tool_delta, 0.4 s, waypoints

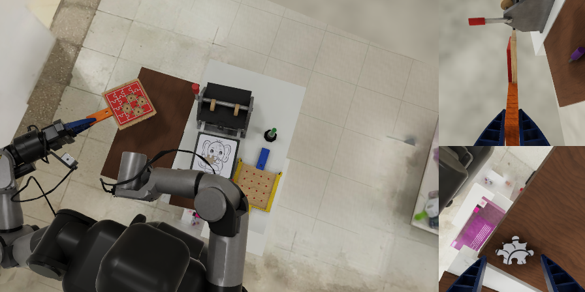R -230 1216 89, 0 100 0, -30 0 95, 54. L -407 1073 277, 87 17 47, -15 99 -8, 12. Camera 1245, 0 98 18, 100 0 0

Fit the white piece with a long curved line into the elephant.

R501500518500500500499 L500500500500500500488
